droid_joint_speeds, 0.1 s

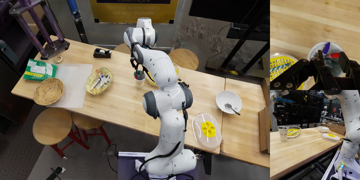R joints 6 28 6 -75 6 79 18, 568 142 183, -42 6 -90, 13 99 0, 36. Camera -113 175 1202, 47 0 -88, 0 -100 0

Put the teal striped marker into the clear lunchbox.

[-0.02, -0.12, 0.01, -0.29, 0.03, 0.18, 0.04, 0.76]
